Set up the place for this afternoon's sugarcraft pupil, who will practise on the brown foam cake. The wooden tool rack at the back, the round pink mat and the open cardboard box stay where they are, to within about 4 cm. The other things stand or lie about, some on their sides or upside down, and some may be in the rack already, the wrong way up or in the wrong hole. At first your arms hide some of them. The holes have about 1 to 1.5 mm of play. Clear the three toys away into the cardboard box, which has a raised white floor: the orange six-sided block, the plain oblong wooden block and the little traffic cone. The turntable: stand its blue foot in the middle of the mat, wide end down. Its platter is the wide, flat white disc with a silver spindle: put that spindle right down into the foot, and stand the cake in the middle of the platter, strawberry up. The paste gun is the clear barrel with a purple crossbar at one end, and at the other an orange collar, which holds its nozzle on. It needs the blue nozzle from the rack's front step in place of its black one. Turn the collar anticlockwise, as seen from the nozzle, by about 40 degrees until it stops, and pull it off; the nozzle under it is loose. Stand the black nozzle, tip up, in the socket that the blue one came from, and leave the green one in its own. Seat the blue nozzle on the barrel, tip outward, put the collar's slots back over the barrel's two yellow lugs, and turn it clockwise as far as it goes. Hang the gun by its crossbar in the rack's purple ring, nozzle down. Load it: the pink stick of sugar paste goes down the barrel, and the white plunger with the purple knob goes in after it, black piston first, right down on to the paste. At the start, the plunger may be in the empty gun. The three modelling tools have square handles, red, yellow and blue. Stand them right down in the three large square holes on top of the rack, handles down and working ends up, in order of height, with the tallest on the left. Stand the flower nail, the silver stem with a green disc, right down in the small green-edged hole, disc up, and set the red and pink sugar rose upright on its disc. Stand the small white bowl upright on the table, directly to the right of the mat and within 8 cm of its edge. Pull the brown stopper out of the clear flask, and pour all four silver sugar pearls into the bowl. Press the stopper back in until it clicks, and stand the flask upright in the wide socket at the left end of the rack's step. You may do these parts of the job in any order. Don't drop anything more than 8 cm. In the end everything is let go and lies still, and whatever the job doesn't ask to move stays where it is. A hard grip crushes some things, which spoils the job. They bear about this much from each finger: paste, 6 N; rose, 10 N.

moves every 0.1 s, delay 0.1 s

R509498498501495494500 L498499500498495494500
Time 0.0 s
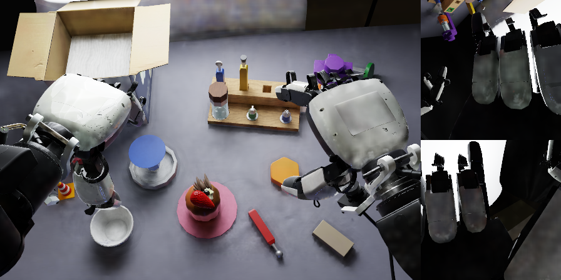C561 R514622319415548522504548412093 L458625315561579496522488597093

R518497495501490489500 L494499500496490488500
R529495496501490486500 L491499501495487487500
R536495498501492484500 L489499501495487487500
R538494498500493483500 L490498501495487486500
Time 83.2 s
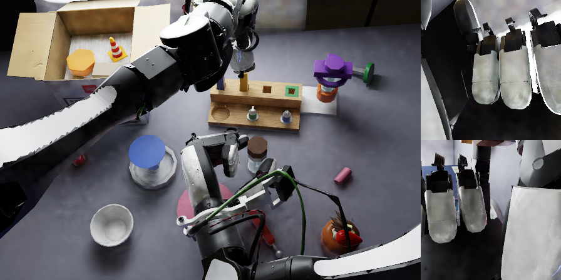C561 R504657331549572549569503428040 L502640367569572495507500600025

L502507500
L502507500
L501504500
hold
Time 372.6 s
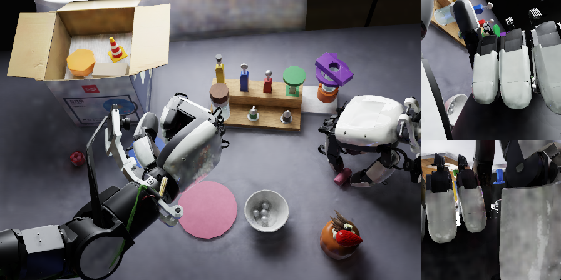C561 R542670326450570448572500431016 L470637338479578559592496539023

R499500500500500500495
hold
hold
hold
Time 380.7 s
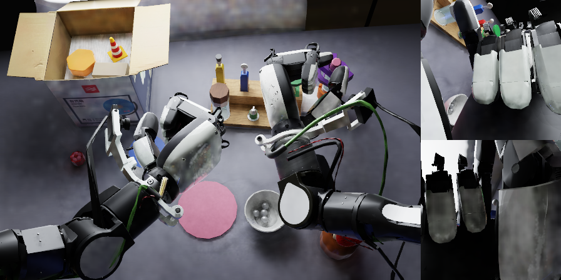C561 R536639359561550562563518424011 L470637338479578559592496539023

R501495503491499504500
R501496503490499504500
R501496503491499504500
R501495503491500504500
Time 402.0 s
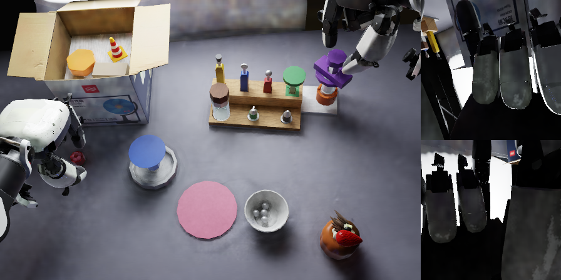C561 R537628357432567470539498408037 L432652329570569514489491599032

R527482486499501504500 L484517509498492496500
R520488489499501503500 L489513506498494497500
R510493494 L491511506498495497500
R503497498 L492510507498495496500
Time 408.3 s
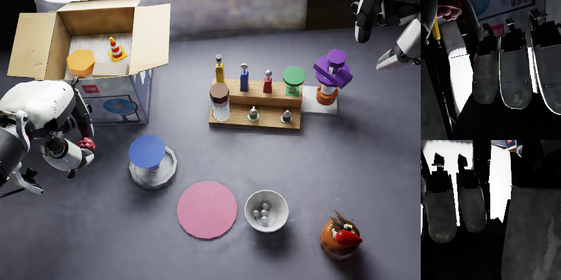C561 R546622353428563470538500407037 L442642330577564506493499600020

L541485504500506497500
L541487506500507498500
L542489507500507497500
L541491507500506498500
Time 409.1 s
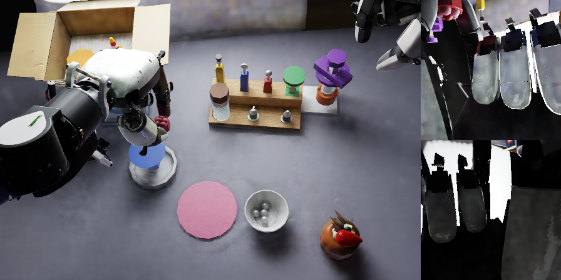C561 R546622353428563470538500407037 L472634333578561491512500599020

L538498513500506500500
L538499514500506500500
L537500515500506500500
L537501516500506500500
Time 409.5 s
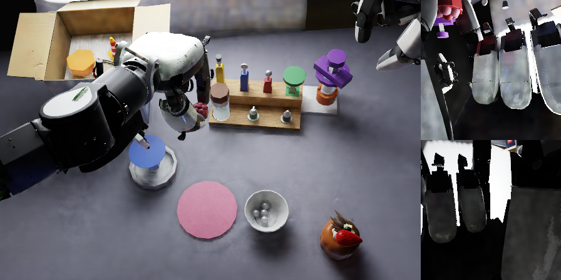C561 R546622353428563470538500407037 L486633337577561484520500598020

L536501517500506500500
L536502518500507500500
L536504519500507499500
L535505520500507499500
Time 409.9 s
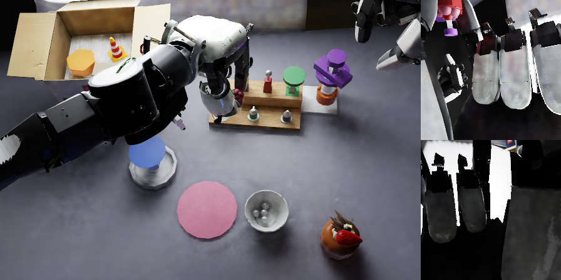C561 R546622353428563470538500407037 L499634343575562477529500596020

L533507522500507500500
L532509524500507500500
L532510524499507499500
L527512525499506498500
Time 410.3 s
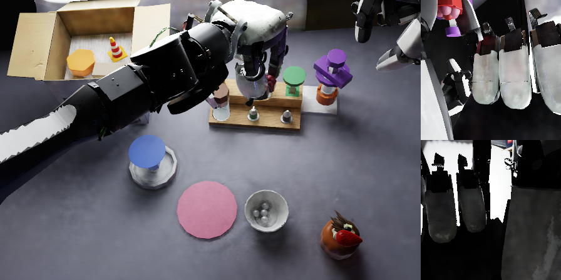C561 R546622353428563470538500407037 L512636351571563469540499592020

L522513524498505498500
L516511521498503498500
L514508517498502497500
L512506514498501497500
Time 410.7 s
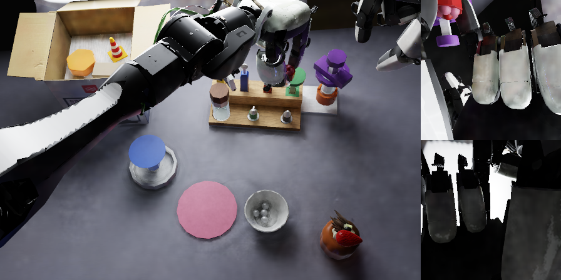C561 R546622353428563470538500407037 L519641358567564463549500587020

L508504507497499497500
L505506505498499498500
L501509504499501500500
L501510504
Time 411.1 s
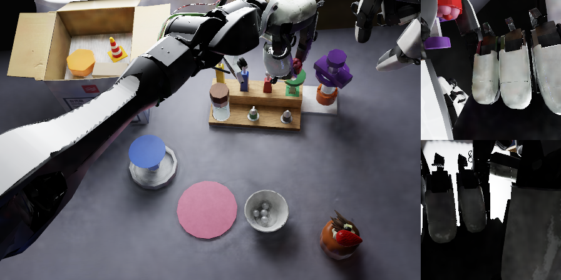C561 R546622353428563470538500407038 L522642362568563461550499586020

L502509503498500499500
L502508503
L502508503499501499500
L501507502
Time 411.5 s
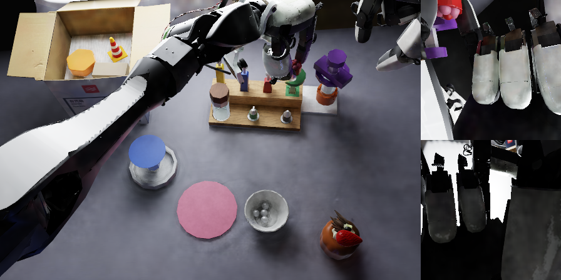C561 R546622353428563470538500407038 L522645363567562460551499586020

L502504500
L501502500
hold
hold
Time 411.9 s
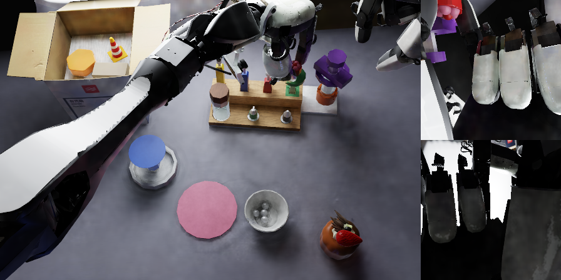C561 R546622353428563470538500407038 L522646364568561460552499586020

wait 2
L501503498
L502504497
L501504498
L501503499
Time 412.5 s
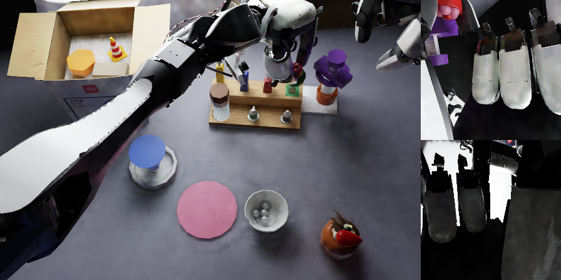C561 R546622353428563470538500407038 L523647363568561459552500586020

hold
L500501500
hold
hold
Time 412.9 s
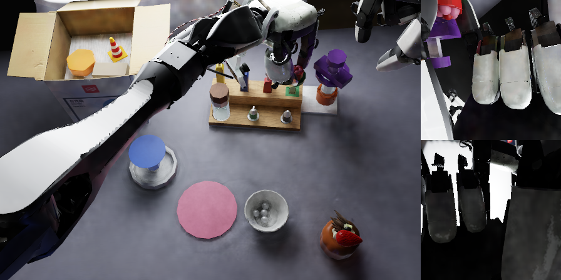C561 R546622353428563470538500407038 L523648363567561459552500585020

hold
hold
L500500501500499500520
L500500501500499500520
L500501500500500501514
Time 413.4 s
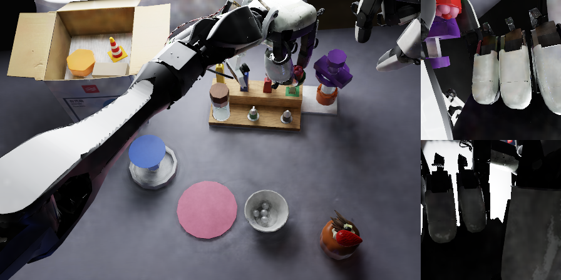C561 R546622353428563470538500407038 L523648363568561459551500586024

L500500500500500500509
L501500500500500500507
L501500500500500500505
L500500499500500500505
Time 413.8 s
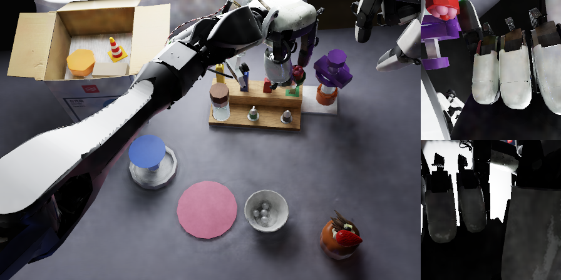C561 R546622353428563470538500407038 L523648363568561460551500586031

hold
L500494499
L501487499
L500480500
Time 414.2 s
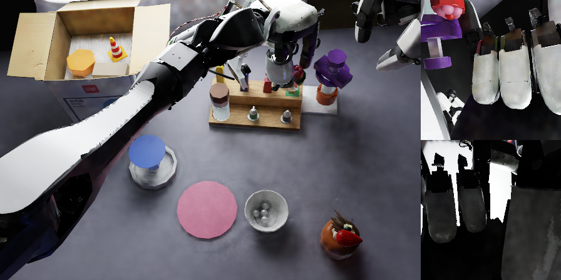C561 R546622353428563470538500407038 L523647362568561459551501586032

L501475500
L500484500
L499495500
hold
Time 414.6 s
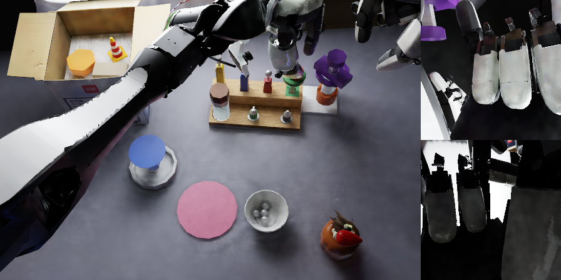C561 R546622353428563470538500407038 L524640363568561460551499586032

L499501499
hold
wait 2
L492495487503504500500
L484491476507506500500
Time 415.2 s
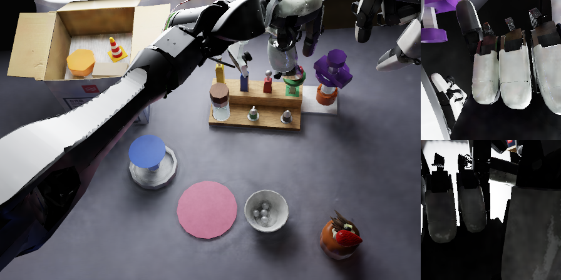C561 R546622353428563470538500407038 L524640362568561460552499585032

L478489470509507500500
L484493480507506501500
L485493479506505500511
L483491474508505498511
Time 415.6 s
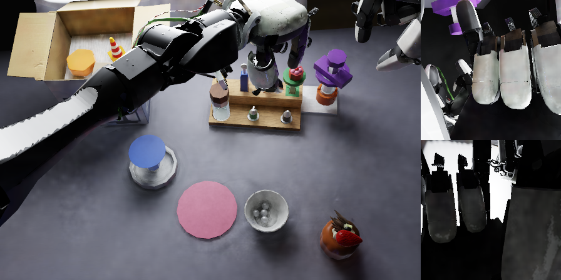C561 R546622353428563470538500407038 L516637354565565461558492581032

L478490469510506499509
L483494480506503500507
L482494481506503499512
L479493477509504499512
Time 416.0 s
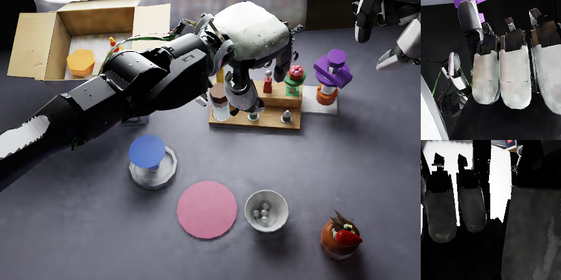C561 R546622353428563470538500407038 L509634345564568463562483577039

L474493471509505498509
L480496482505503499507
L478498486507505501516
L474498483509506502515
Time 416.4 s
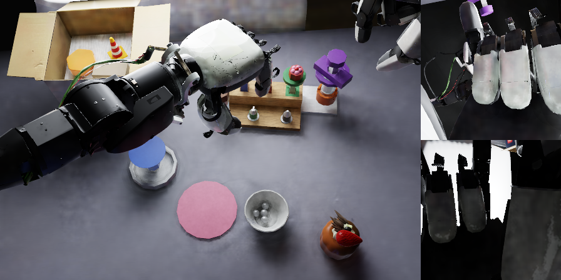C561 R546622353428563470538500407038 L501632337564568466564475572046

L466500480511507504512
L476500487506504502508
L476503491505505503517
L473505489505508504516
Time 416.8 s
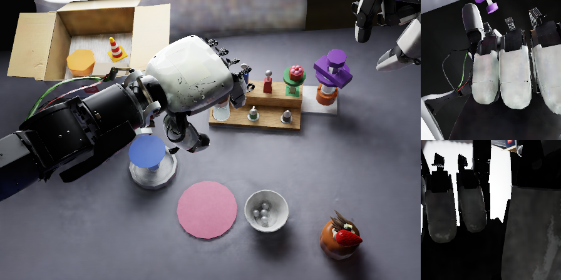C561 R546622353428563470538500407038 L491632332560573469570470565056

L465508487507509507513
L473505495505504505509
L475509498502505506508
L474514497501510508507
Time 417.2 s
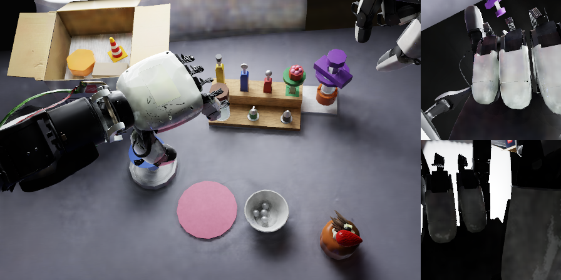C561 R546622353428563470538500407038 L480634328553579468577471557066

L472515500502510509506
L469517507500508510505
L471518509499507510505
L474518510500507510505
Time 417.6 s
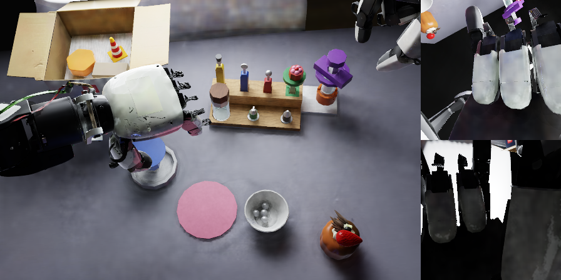C561 R546622353428563470538500407038 L471640328539584461587481546068

L486511506499504506505
L491510506498503505500
L491510506498503505500
L491510507499503505500
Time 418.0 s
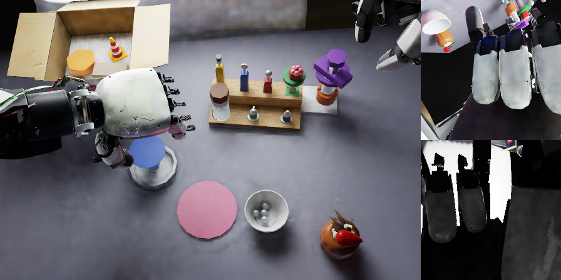C561 R546622353428563470538500407038 L464645330529586457591490541068

L493508506499502504500
L495506505499502503500
L496505504499502503500
L496505504499502503500
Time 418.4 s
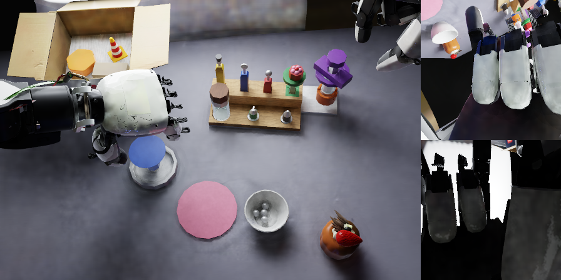C561 R546622353428563470538500407038 L462648332523587455592496539068

L495505504499502503500
L495505504499501503500
L497503503
L500501502
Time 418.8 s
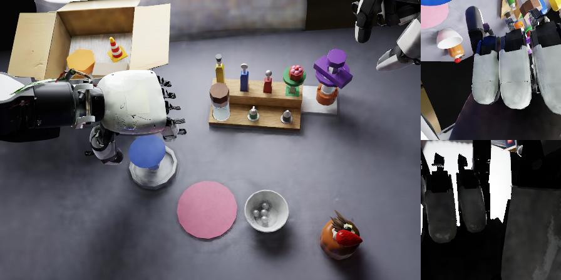C561 R546622353428563470538500407038 L460650333518587454593500537068

hold
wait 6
L500507499
L500514499
L500518498
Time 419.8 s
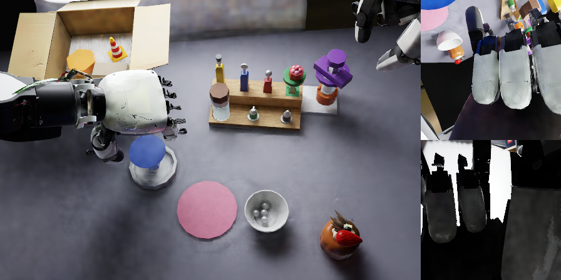C561 R546622353428563470538500407038 L460651333518587454593500537068

L500519499
L500513500
L500508500
L500503500500500499477
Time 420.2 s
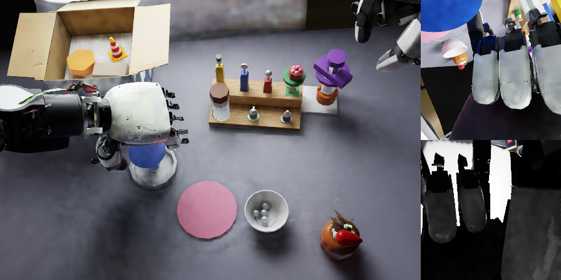C561 R546622353428563470538500407038 L460657333518587454593501536068

L500501500500500499477
L499501500500500500484
L499501500500500500492
L500501500500500500492
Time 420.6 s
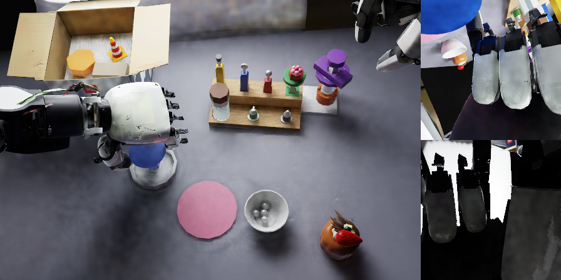C561 R546622353428563470538500407038 L460658333518587454593500536059

L500501500500500500492
L499494500
L498487500
L498477501
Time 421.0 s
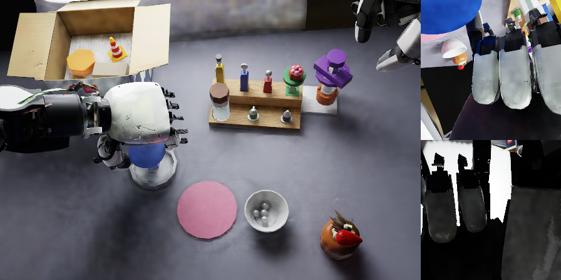C561 R546622353428563470538500407038 L460657333518587453593500536059

L499470501
L499479501
L500491501
hold
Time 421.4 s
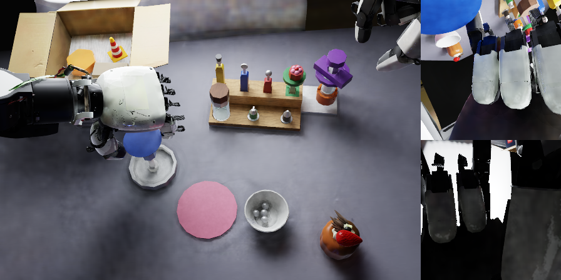C561 R546622353428563470538500407038 L460649334519587454593499537059

hold
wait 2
R504504495496506503500 L510488494494501502490
R507509490493511505500 L518478489488503504490
R509510491494509503500 L518478495493505503490
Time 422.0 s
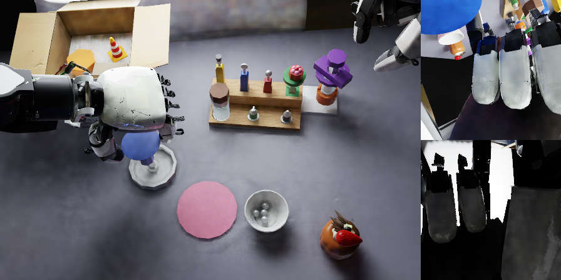C561 R545622352424559472534497406038 L460647331517583447593505537059

R510510489494510503500 L520478494492505503490
R508509487493512506500 L519476491488503505490
R507508488495509504500 L516478495493504503490
R506509486494510504496 L518478495493504503490
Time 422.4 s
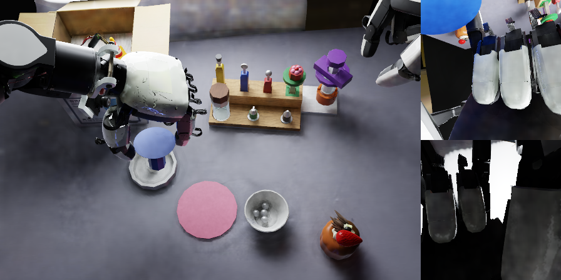C561 R547625348417551478520491403038 L468638327510575435594515531059

R503508485493512507500 L520476490488504504490
R503507486495508505500 L517479494491504503490
R502507484494509505500 L519478493491504503490
R498506482493511508500 L520475490488503504490
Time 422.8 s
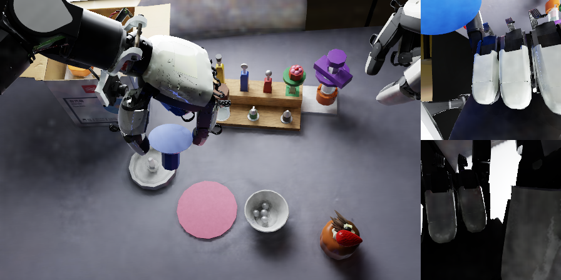C561 R547628343410541486508483402038 L475629323504565424594523524059

R498506483495508505500 L516479494491503503490
R497506481494508506500 L519479493491504503490
R493504480494510508500 L520475490487503504490
R494504482495508506500 L517479493490503503490
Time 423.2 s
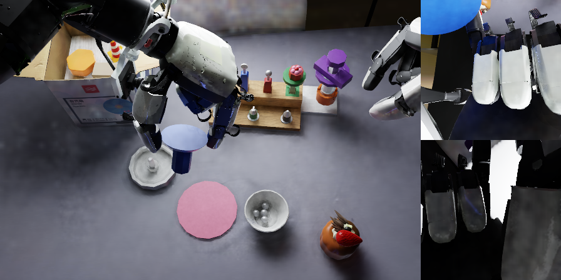C561 R545629337405530496497475403038 L481621318497552415593532517059

R490504478494507508500 L511489498496502501490
R485503475493510512500 L503497500
R482504471491510513500
R480503470491509513500
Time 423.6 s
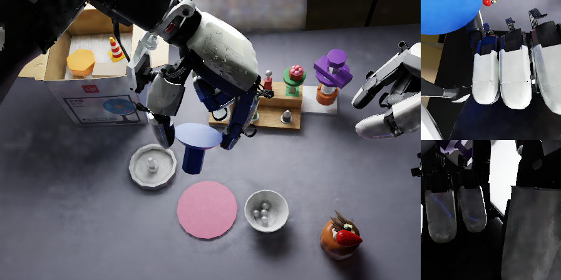C561 R540630329401514506489465407038 L485617317494547412593535512059

R477502471491508514500
R476501472491507514500
R474501472491506515500
R474501472491505515500
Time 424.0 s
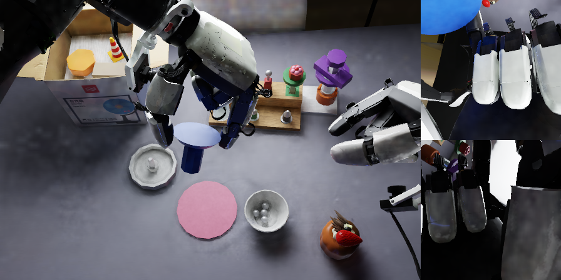C561 R530629320402494519487451414038 L485617317494547412593535512059

R474501474490505515500
R474501476490504515500
R474500478490504516500
R473501478490503516500
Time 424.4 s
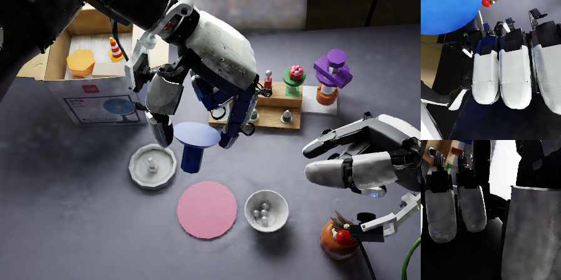C561 R521628312408474529492438422038 L485617317494547412593535512059

R474500480490503517500
R474500481490503517500
R476501483489502516500
R476501483489502516500
